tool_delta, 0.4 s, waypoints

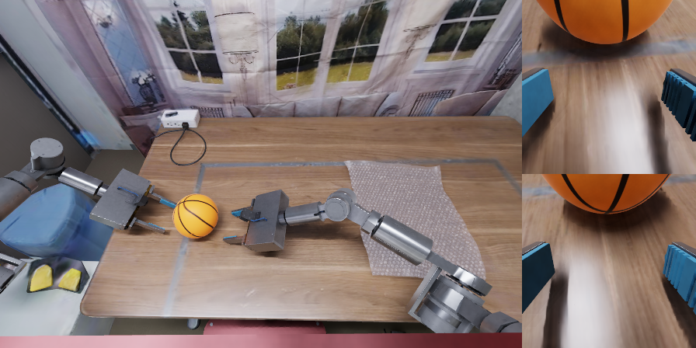R -87 593 282, -81 57 14, 18 1 98, 74. L -284 590 311, 81 57 -15, -17 -1 -99, 74. Base. Head 0 52. Camera 620, -1 78 62, 100 1 0

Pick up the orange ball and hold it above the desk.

R513500516501500500500 L512499514500500501500 B500500500 E500499
